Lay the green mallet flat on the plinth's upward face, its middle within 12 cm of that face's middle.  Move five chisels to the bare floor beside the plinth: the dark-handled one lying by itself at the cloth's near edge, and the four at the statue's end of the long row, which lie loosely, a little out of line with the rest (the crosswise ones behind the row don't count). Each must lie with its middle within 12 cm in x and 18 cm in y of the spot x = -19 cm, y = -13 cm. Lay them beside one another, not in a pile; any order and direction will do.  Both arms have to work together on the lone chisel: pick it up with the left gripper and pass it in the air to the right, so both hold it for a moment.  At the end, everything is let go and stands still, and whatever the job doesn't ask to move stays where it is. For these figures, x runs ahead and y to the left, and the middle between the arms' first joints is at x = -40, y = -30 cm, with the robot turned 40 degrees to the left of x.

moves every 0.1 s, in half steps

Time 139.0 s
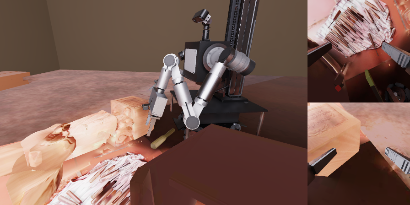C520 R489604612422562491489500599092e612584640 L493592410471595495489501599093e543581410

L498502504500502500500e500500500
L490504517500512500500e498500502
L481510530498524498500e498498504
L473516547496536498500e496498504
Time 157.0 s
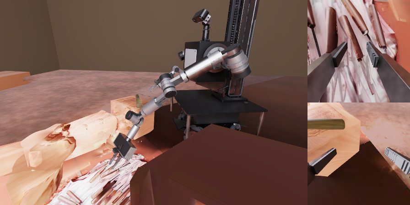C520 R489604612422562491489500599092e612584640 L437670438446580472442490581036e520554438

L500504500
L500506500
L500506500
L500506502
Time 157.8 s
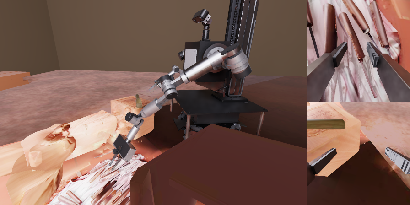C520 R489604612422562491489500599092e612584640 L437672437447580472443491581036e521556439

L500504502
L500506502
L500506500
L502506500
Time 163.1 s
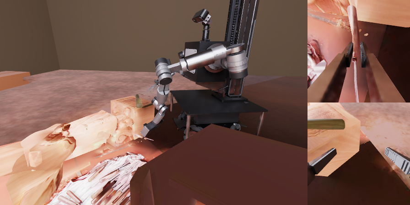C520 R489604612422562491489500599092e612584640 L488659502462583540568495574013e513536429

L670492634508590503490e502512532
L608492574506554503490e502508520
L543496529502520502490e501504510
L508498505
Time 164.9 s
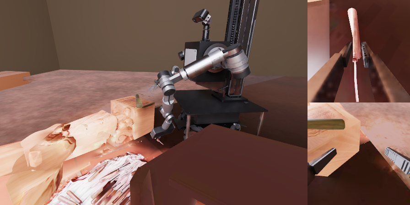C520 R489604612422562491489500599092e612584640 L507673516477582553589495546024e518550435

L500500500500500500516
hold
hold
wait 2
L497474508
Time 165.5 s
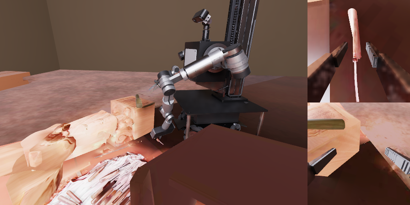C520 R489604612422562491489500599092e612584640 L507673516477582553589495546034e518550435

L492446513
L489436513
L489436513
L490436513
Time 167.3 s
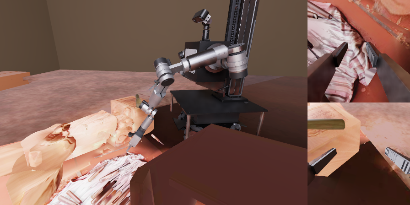C520 R489604612422562491489500599092e612584640 L459659465448584511521500598034e514534418

hold
hold
hold
L489500495502494500500e500502500
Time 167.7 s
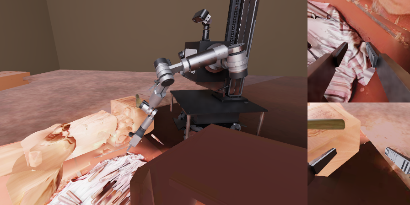C520 R489604612422562491489500599092e612584640 L459659465448584512521500598034e514535418

L456498479506478503500e504516498
L423500451509456507500e509532495
L409506415511438507500e513546493
L417514380511428505500e517550490
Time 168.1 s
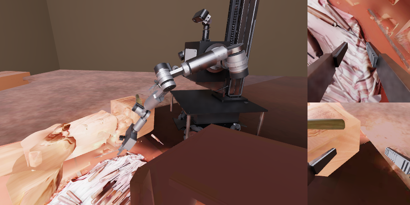C520 R489604612422562491489500599092e612584640 L443659452442581498486493599034e516541417

L440524356512424503500e519550490
L468530352510428503500e519546492
L494530373506442501500e517536494
L505522418504464498500e510522497
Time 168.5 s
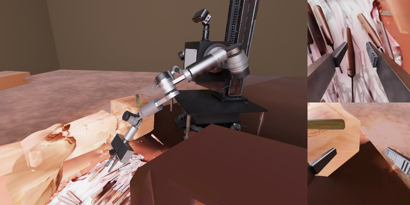C520 R489604612422562491489500599092e612584640 L437664424447581476443487581034e519550415

L504510468502486498500e504510498
L500502496
hold
hold
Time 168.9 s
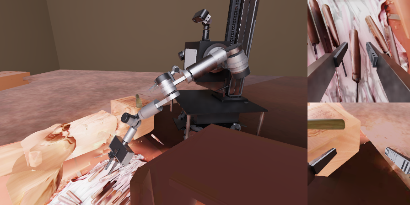C520 R489604612422562491489500599092e612584640 L437665422448582475440486579034e520551415

hold
L502506500e501504506
L502520500500496496500e503514525
L504534502501494492500e505526545
L505538509503494492500e508530553
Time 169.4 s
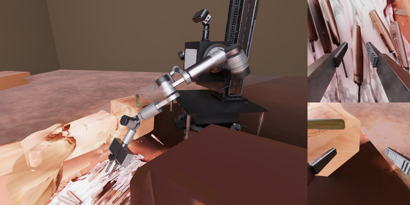C520 R489604612422562491489500599092e612584640 L437670422452584473437489577034e520554421

L505532509503494494500e509526549
L503522506e508518535
L504510504e504508515
hold
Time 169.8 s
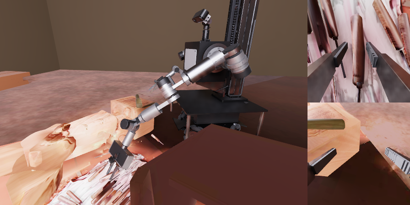C520 R489604612422562491489500599092e612584640 L438674422454585473436490576034e521557427

hold
hold
hold
L500500500500500500466
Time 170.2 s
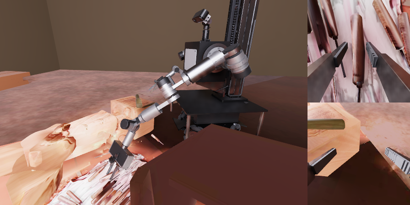C520 R489604612422562491489500599092e612584640 L438674422454585473436489576029e521557427

L500500500500500500466
L500500500500500500476
L500500500500500500480
L500500500500500500480
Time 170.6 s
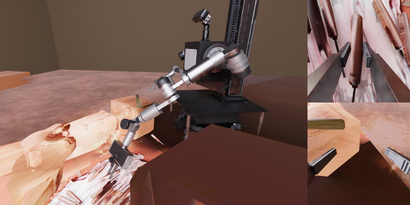C520 R489604612422562491489500599092e612584640 L438674422454585473436489576021e521556425

L500500500500500500480
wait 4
L509470495
L517440490
L515424477
L513424477
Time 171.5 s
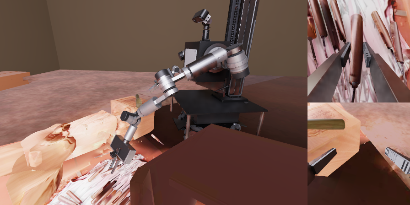C520 R489604612422562491489500599092e612584640 L442662422454585474436489576021e518545414

L516426482
L516426484
L507456489e504472462
L499486494e506500483
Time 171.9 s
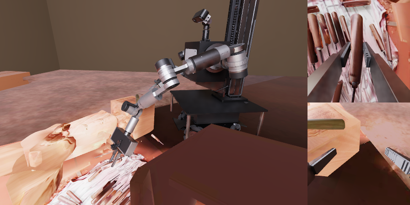C520 R489604612422562491489500599092e612584640 L444651419454585474436488576021e517535405

hold
hold
hold
L500504550498520500490e494500515
L515514677494574499490e484498555
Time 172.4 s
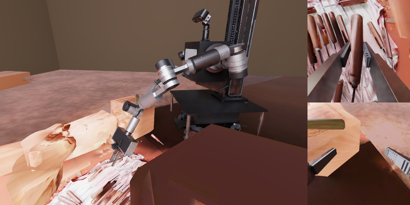C520 R489604612422562491489500599092e612584640 L444651421453584474439490579021e517536406

L563526819490634497490e477496598
L556516722494592497490e484498569
L611514736494604501490e489496581
L698520796489652505490e491490614
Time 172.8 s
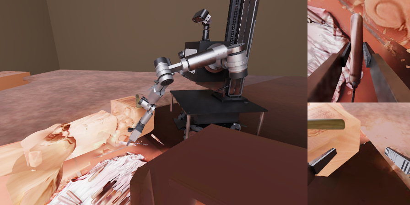C520 R489604612422562491489500599092e612584640 L465656485450585520533497594021e513535424

L656512707496602500490e495492582
L641506624498576500490e501492563
L636506602498572502490e502492555
L584502562500540500490e502498532
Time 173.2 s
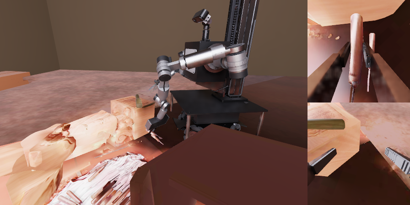C520 R489604612422562491489500599092e612584640 L495658514469585543578497562021e513534439

L511500507498508502490
hold
hold
hold
L498518500e504518500
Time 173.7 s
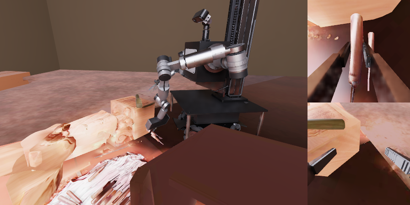C520 R489604612422562491489500599092e612584640 L495658514469585542580499560021e514535440

L496560500e513556506
L502592500e523582511
L510576501e523568511
L510536501e511530505
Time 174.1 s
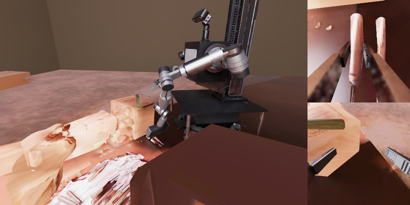C520 R489604612422562491489500599092e612584640 L495672513469585542580500560021e517546441

L506508501
hold
hold
hold
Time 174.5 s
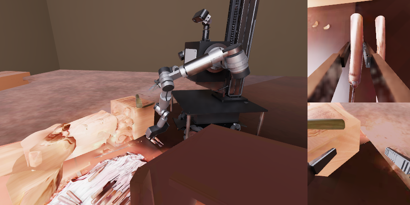C520 R489604612422562491489500599092e612584640 L495673513469585542580500560021e517547441

L500500500500498500514
L500500500500500500514
L500500500500500500510
hold
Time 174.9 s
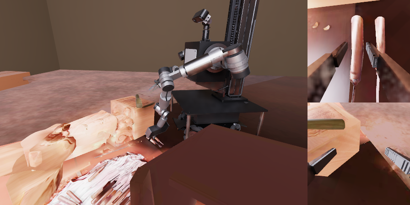C520 R489604612422562491489500599092e612584640 L495673514469585542580500560034e517547441

hold
hold
L505470492
L512440485
L508428479
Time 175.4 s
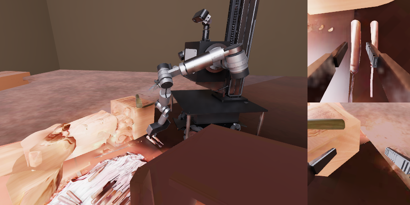C520 R489604612422562491489500599092e612584640 L497665512469585542580499560034e515541437

L508428479
L508428479e488454448
L508428479e492460443
L504458486
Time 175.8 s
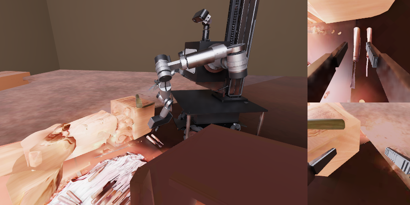C520 R489604612422562491489500599092e612584640 L499651508469585542580499560034e512532429

L498488496
hold
hold
L490502499502496500500e500502498
L462508494502486500500e502508500
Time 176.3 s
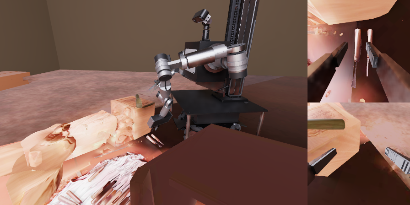C520 R489604612422562491489500599092e612584640 L497650508468585542579500562034e512532428

L429516486500474502500e504516502
L402522473502460502500e505524507
L382526461504450502500e505528507
L367530443504444502500e507534509
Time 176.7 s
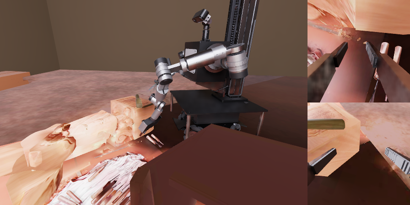C520 R489604612422562491489500599092e612584640 L475655500454583531556500583034e513537429

L368532425504438502500e509538509
L373530409506434503500e511538511
L385528397506434503500e511538511
L400526386506436503500e513536510
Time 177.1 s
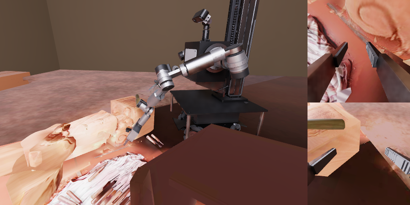C520 R489604612422562491489500599092e612584640 L448661480443581509511497599034e516544431

L421522382506438505500e513534510
L440520389506446505500e511530509
L458516405506456505500e511524507
L474512427504466504500e508520505
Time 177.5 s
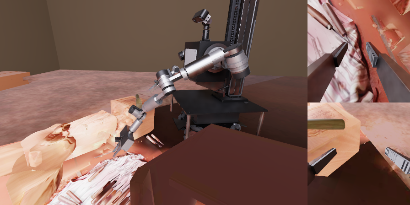C520 R489604612422562491489500599092e612584640 L436664457440579490474493596034e518550433

L489508456502480502500e506512505
L498504484500492500500e502504502
hold
hold
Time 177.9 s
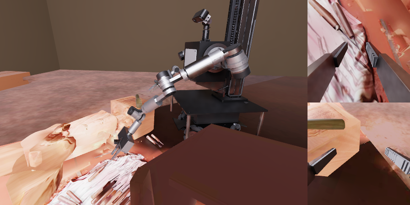C520 R489604612422562491489500599092e612584640 L435665454440579486467492594034e518551433

hold
hold
L498500500500500500515
L500500500500500500515
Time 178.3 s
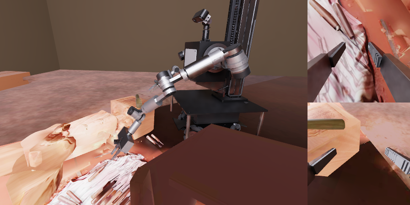C520 R489604612422562491489500599092e612584640 L435665454440579486468492594042e518551434

L500500500500500500507
hold
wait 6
L498510500e505510509
L496534500502498504500e519534530
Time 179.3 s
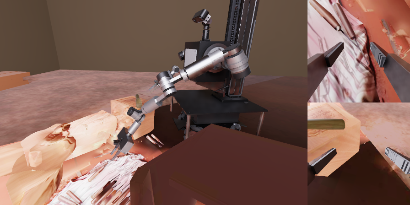C520 R489604612422562491489500599092e612584640 L435666453440579486467492594049e519552434

L498550500501498506500e531550546
L502540504502498504500e528542541
L502518504e514518520
L502504502
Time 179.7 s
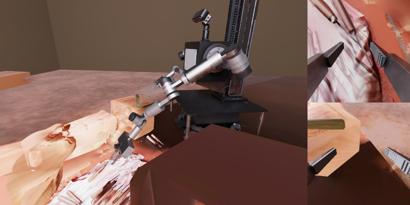C520 R489604612422562491489500599092e612584640 L434673454438577486467491594049e524560442

hold
hold
hold
L502502500500500500495
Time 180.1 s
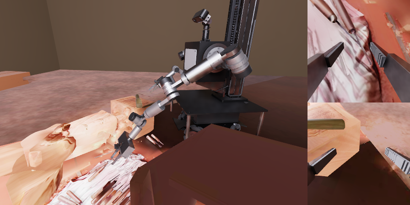C520 R489604612422562491489500599092e612584640 L434673454438577486466490594048e524560441

L504504500500500500495
L504504500500500500493
L502502500500500500493
L500500500500500500493
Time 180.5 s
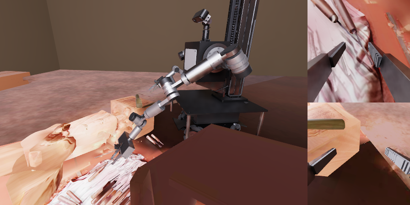C520 R489604612422562491489500599092e612584640 L434673453438577485466491594041e524560441

L500500500500500500493
L500500500500500500493
L500500500500500500493
L500500500500500500493
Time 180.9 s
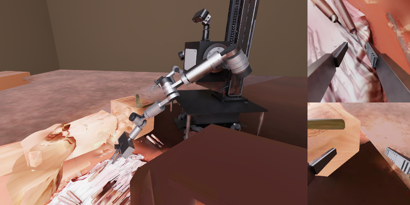C520 R489604612422562491489500599092e612584640 L434673453438577485466491594033e524560441

L500500500500500500493
L500500500500500500493
L500500500500500500493
L500500500500500500493
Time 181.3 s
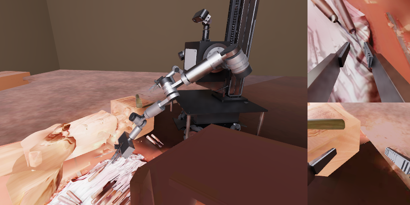C520 R489604612422562491489500599092e612584640 L434673453438577485466491594024e524560441

L500500500500500500493
L500500500500500500493
L500500500500500500493
L500500500500500500493
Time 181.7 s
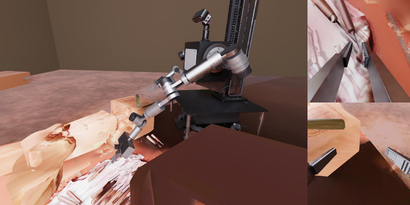C520 R489604612422562491489500599092e612584640 L434673453438577485466491594016e524560441

L500500500500500500493
L500500500500500500494
L500500500500500500495
L500500500500500500495
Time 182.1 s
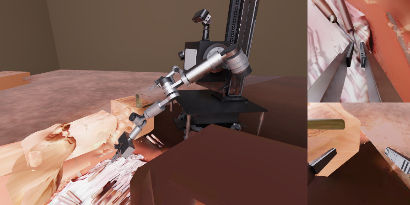C520 R489604612422562491489500599092e612584640 L434673454438577485466491594012e524560441

L500500500500500500495
L500500500500500500495
L500500500500500500506
hold
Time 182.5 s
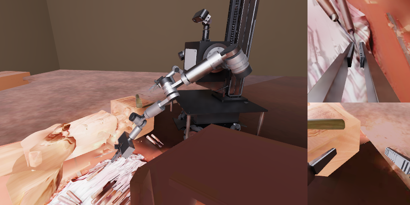C520 R489604612422562491489500599092e612584640 L434673453438577485466490593010e524560441

hold
hold
hold
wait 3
L520466486500500500490
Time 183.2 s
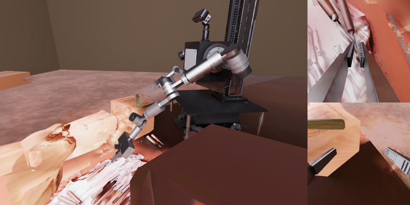C520 R489604612422562491489500599092e612584640 L434673453438577485466490593010e524560441

L539434474
L537414458
L537414460
L538414464
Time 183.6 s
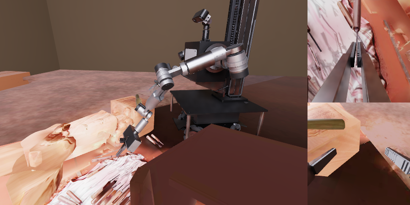C520 R489604612422562491489500599092e612584640 L446657448438578487466489594004e514540425

L500500500
L500500500
L522490500
L503484494
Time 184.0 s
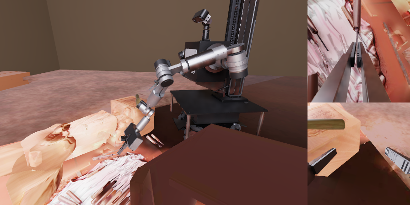C520 R489604612422562491489500599092e612584640 L447655448438577486466490594004e513536422

L498496498
hold
hold
hold
L506504503498506498497e501500494
